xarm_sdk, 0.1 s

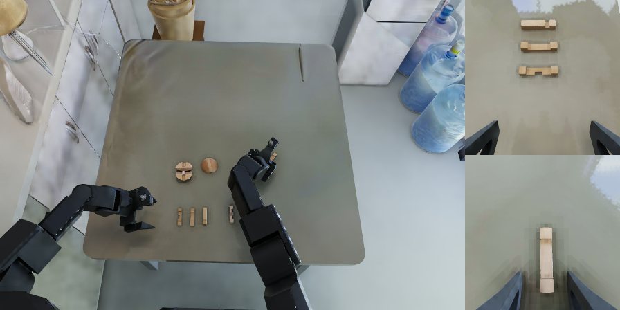R 634 -164 13, 50 -39 -77, -63 -78 -1, 41. L 417 201 68, 3 -64 -77, -100 -5 0, 81. Camera 78 -49 1154, 45 0 -89, 3 -100 1
right.set_servo_cartesian([633.6, -164.0, 13.5, -179.1, -39.4, -39.3])
right.set_gripper_position(346)
left.set_servo_cartesian([416.9, 201.1, 67.5, -179.9, -39.9, -87.0])
left.set_gripper_position(688)

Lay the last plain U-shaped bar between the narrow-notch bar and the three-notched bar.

right.set_servo_cartesian([635.8, -168.5, 14.8, -180.4, -40.4, -38.3])
left.set_servo_cartesian([416.9, 201.0, 67.5, -179.9, -39.9, -87.0])
left.set_gripper_position(694)
